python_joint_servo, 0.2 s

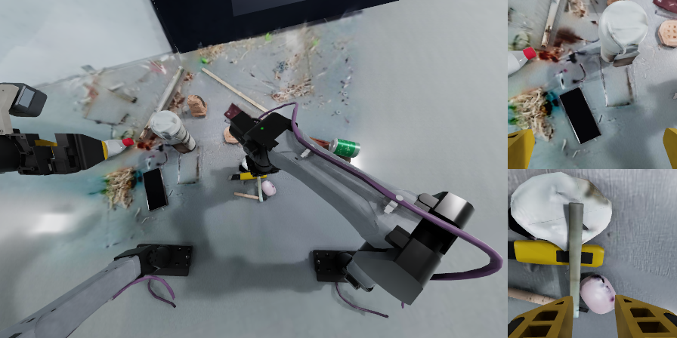R joints 43 120 103 -72 3 31, 299 -35 96, 4 -2 -100, 22 -97 3, 27. L joints 12 77 98 -84 6 12, 272 350 317, 48 -1 -88, -2 -100 -1, 93. Camera 160 -15 571, 28 3 -96, 3 -100 -2
right.servo_j([0.757, 2.102, 1.797, -1.258, 0.045, 0.536])
right.gripper.move(0.027)
left.servo_j([0.210, 1.337, 1.718, -1.462, 0.108, 0.207])
left.gripper.move(0.093)

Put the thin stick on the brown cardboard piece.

right.servo_j([0.778, 2.121, 1.779, -1.245, 0.003, 0.630])
